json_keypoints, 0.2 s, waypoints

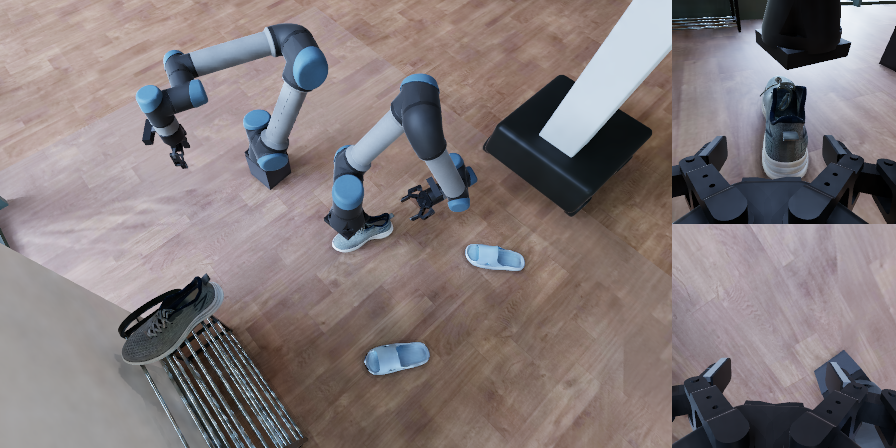R 329 -245 457, -3 2 -100, -67 -75 0, 85. L -206 407 160, 78 -42 -47, -46 -89 3, 85. Camera 586 734 1582, -34 -31 -89, -68 73 0
{"right": {"points": [331.9, -248.3, 577.3, 363.7, -206.1, 457.5, 293.8, -284.4, 457.4]}, "left": {"points": [-299.9, 456.9, 216.0, -230.3, 360.3, 161.6, -182.3, 453.4, 158.6]}}

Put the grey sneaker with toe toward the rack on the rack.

{"right": {"points": [331.9, -248.3, 577.3, 363.7, -206.1, 457.4, 293.8, -284.4, 457.3]}, "left": {"points": [-330.1, 423.1, 171.1, -248.6, 335.4, 118.1, -210.8, 433.3, 118.2]}}
